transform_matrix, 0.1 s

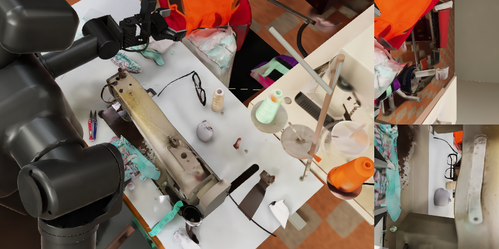R 90 -81 67, 93 1 -37, 1 -100 0, 52. L 569 225 150, 95 -16 -26, -16 -99 3, 107. Camera 48 -454 1085, 27 33 -90, 78 -63 0
right matrix: 0.367 0.011 0.930 0.090 0.007 -1.000 0.009 -0.081 0.930 0.004 -0.367 0.067; gripper: 0.052
left matrix: 0.265 -0.155 0.952 0.569 -0.014 -0.988 -0.157 0.225 0.964 0.028 -0.264 0.150; gripper: 0.107

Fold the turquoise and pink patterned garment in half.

right matrix: 0.365 0.010 0.931 0.090 0.006 -1.000 0.008 -0.080 0.931 0.002 -0.365 0.064; gripper: 0.042
